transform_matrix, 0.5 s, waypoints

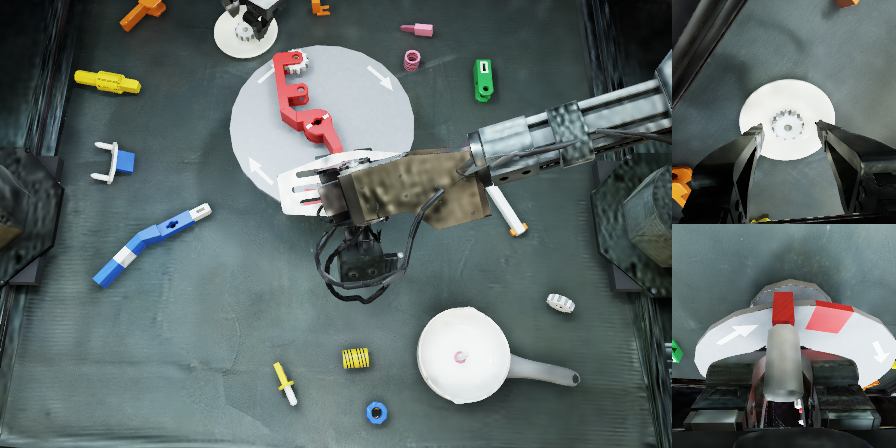R 30 -22 127, 46 8 -88, -16 99 1, 12. L 323 128 28, 1 -1 -100, -69 -72 0, 49. Camera -263 -23 776, 33 1 -95, 2 -100 0
right matrix: -0.870 -0.163 0.465 0.030 -0.141 0.987 0.082 -0.022 -0.472 0.006 -0.882 0.127; gripper: 0.012
left matrix: 0.720 -0.693 0.014 0.323 -0.693 -0.720 -0.010 0.128 0.017 -0.003 -1.000 0.028; gripper: 0.049

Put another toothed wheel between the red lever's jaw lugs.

right matrix: -0.871 -0.163 0.463 0.030 -0.141 0.987 0.082 -0.022 -0.470 0.006 -0.882 0.127; gripper: 0.000
left matrix: 0.721 -0.693 -0.003 0.319 -0.693 -0.721 0.007 0.132 -0.007 -0.003 -1.000 0.017
